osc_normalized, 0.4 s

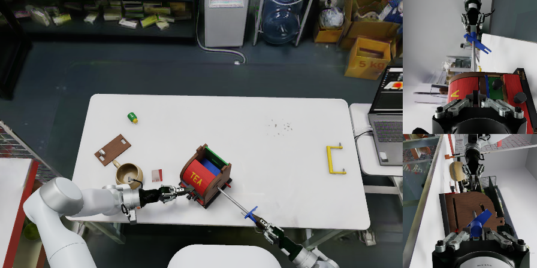R 351 -172 104, 65 76 -1, 9 -7 99, 20. L 446 63 115, 21 -97 -9, -8 8 -99, 9. Camera 48 -13 1338, 46 3 -89, 3 -100 -2

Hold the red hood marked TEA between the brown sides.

[0.041, 0.038, 0.000, 0.000, 0.000, 0.000, 1.00, 0.000, 0.000, 0.000, 0.000, 0.000, 0.000, 1.00]
